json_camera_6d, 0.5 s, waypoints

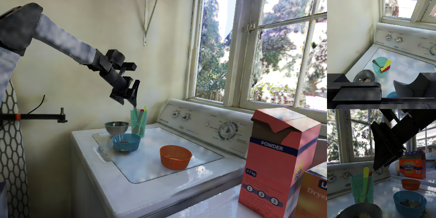R -163 -23 807, 38 44 81, 87 14 -48, 71. Camera 293, 8 -99 -15
{"arm": {"position": [-0.163, -0.023, 0.807], "rotation": [0.326, -0.887, 0.327, 0.866, 0.141, -0.480], "gripper": 0.071}}

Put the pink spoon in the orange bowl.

{"arm": {"position": [-0.135, -0.025, 0.835], "rotation": [0.243, -0.970, 0.001, 0.753, 0.188, -0.630], "gripper": 0.073}}
